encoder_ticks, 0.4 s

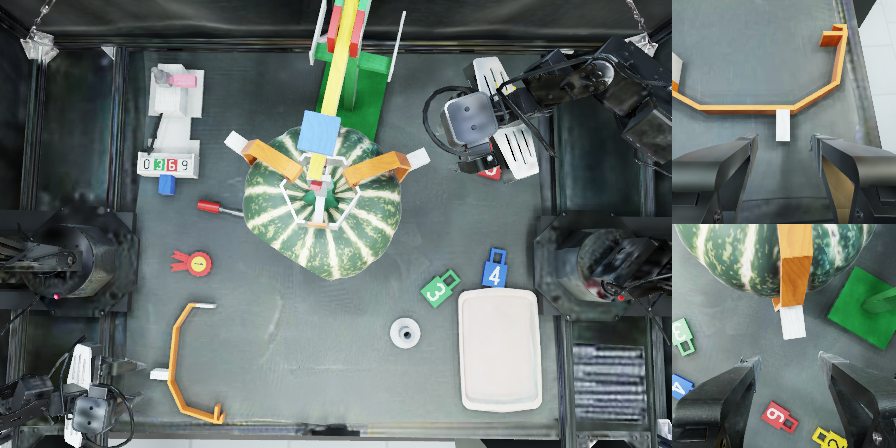R joints -43 -14 16 27 72 -67, 161 -158 253, -15 48 -86, 95 32 2, 46. L joints -88 -11 58 -133 -52 62, -208 345 57, -4 -57 -82, -100 7 0, 42. Camera 0 -2 853, 9 0 -100, 1 -100 0
1564,1889,2235,2358,2868,1291,46,1043,1927,2706,536,1461,2752,42

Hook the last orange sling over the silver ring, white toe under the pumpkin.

1564,1889,2235,2358,2868,1291,47,1099,2036,2735,667,1565,2628,42
